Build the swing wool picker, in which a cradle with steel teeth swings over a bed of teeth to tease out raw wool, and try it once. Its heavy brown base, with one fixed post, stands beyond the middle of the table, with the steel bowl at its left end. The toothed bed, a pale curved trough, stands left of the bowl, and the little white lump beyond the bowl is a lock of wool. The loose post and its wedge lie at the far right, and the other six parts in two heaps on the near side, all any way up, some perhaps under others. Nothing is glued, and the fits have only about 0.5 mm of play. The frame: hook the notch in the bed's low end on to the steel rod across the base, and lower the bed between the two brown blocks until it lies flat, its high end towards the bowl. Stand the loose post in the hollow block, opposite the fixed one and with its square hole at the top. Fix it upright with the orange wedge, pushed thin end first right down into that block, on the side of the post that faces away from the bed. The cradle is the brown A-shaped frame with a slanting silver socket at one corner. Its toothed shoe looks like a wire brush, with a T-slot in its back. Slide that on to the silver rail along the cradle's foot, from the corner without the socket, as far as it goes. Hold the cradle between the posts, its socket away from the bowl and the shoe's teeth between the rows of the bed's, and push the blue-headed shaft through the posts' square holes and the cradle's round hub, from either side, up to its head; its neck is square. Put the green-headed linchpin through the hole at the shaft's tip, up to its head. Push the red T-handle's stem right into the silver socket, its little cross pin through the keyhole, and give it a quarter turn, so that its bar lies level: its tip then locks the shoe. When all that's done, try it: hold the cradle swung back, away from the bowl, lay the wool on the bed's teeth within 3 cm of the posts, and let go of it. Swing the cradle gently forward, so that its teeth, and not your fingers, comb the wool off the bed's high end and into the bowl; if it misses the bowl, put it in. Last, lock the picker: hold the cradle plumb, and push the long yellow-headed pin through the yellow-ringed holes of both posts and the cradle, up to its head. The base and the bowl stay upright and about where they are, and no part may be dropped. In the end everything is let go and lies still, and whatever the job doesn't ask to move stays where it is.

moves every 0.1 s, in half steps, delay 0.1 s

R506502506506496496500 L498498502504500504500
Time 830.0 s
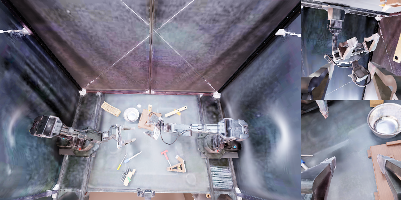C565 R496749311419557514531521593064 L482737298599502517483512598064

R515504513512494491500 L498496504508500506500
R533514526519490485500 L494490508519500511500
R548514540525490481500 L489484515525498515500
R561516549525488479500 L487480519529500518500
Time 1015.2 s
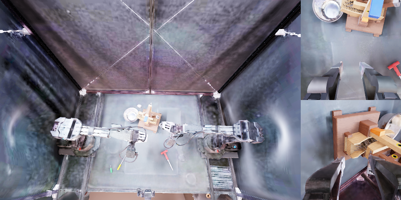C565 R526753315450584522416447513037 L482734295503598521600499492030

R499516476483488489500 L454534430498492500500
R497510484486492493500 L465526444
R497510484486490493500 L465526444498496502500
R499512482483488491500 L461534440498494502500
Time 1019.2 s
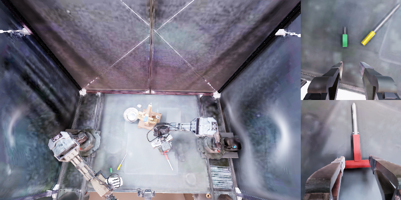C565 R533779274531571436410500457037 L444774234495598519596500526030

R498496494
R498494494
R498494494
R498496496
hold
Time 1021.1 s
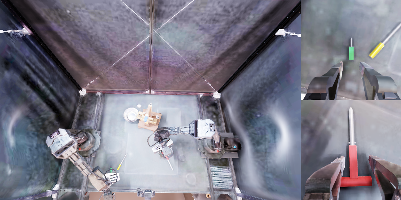C565 R535785266530570436410498456037 L439781240496598519597499525030

R510506499 L502518508
R510506501 L504516508
R510506501 L504516508
R508504500 L503518510
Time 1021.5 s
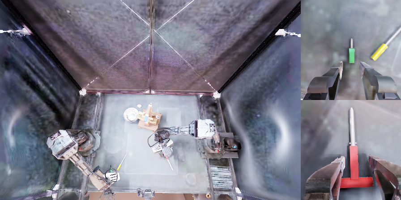C565 R535785266531570436410499456037 L438783240496598519597499525030

L502512508
L504512508
L505514510
L504510508
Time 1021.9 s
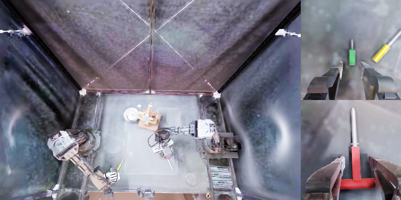C565 R536785266531570436410499456037 L438786241496598519597499524030

L504506508
L504504508
L504502508
L504502508
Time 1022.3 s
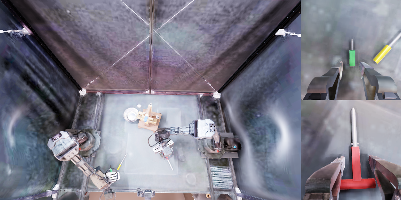C565 R536785266531570436410499456037 L438786241496598519597499525030

L504500506
hold
hold
hold
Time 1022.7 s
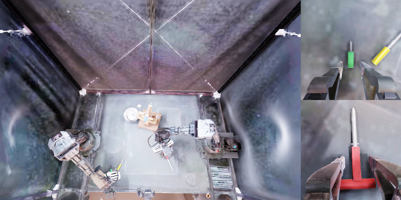C565 R536785266531570436410499456037 L439786242496598519597499525030

hold
R500500502502500500469 L500500500500500500470
R500500500502500500469 L500500500500500500470
R498500498500500500481 L500500500500500500483
R498498500500500502494 L500500500500500500490
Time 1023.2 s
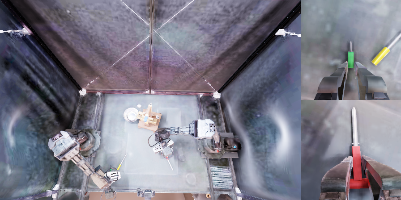C565 R536785267531570436410500456012 L439786242496598519597499525010

R500498500500500500494 L500500500500502500490
R500500500500500500494 L500500500500500500490
R500478502502502502490 L502476502
R502458508504504502490 L504452506496498498490
R501446516510508505490 L513428513489496491490
R501448522515512509490 L519418521483492485490
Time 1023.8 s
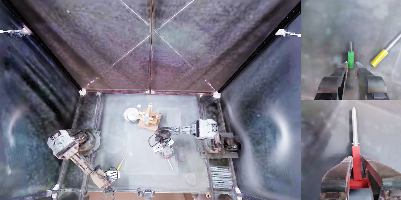C565 R537780268529573438409500459012 L440779244498599517596498528010

R499460522515512509490 L517428525483492487490
R499466528519514511490 L520432533483490485490
R500468534521516513490 L524434539481490483490
R500468536521518513490 L524434541481488481490
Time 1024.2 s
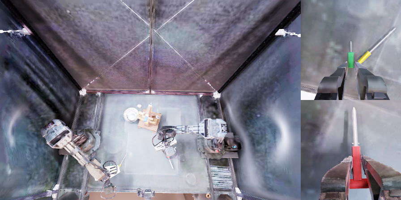C565 R537775271521580444406500465012 L443769249505600508594493533010

R500468536523518513490 L526434545479488479490
R500468534523518513490 L528436545479488479490
R502470532523516513490 L528442547479488481490
R500468532523516515490 L531444548479488481490
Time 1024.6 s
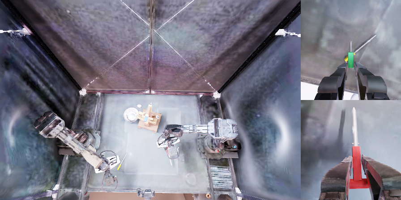C565 R537770276509588453403497475012 L447759258516599498590486541010

R500468534523518515490 L533444548479486479490
R500470532521516513490 L533448548479486479490
R502472530521516513490 L535448548479486479490
R502472530523516513490 L537448552479486479490
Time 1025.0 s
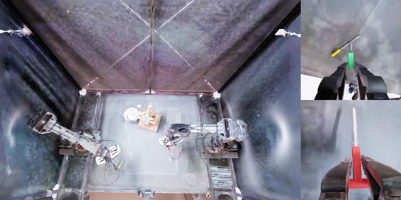C565 R538765282498594465401493485012 L453750267528595488584481550010

R499470528523516513490 L537450552481486481490
R499470528523514513490 L539452554479486481490
R501470528523514513490 L543450554479486479490
R499472528523514513490 L545448554479486477490
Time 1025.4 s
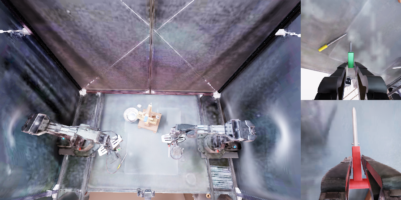C565 R539760288489597478401487494012 L458743278539590480578479559010

R500472530523514513490 L549444553479486477490
R500472530523516513490 L549444555479486477490
R499472528523514513490 L547448556479484479490
R499472528523514513490 L549450557479484479490
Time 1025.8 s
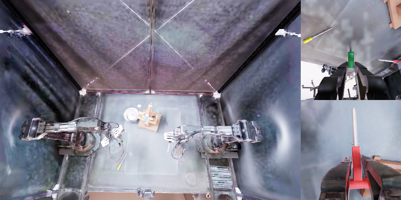C565 R539755293480598493402480503012 L464736288551582474570478567010

R497472528523514513490 L549452557479486477490
R498470530523514513490 L551452559479486477490
R500470530523514513490 L551452559477486479490
R500472530523514513490 L553452561477486477490
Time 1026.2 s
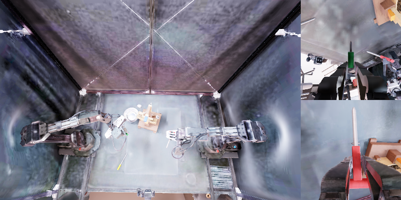C565 R540749298474596508404473509012 L471730299562573470562478575010

R499472528523514511490 L551452561479488477490
R497470528523514513490 L552454565479486477490
R498472530525514511490 L554454565479486477490
R498472530525514511490 L554456567479488477490
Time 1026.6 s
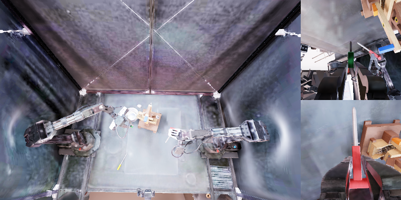C565 R541744303469592524408464515012 L479724310572561468553481583010

R500472530525514511490 L554456567481488477490
R500470530525514511490 L554460569481488477490
R498468530525514511490 L554462571481486477490
R495480520516508507490 L539468548485492483490
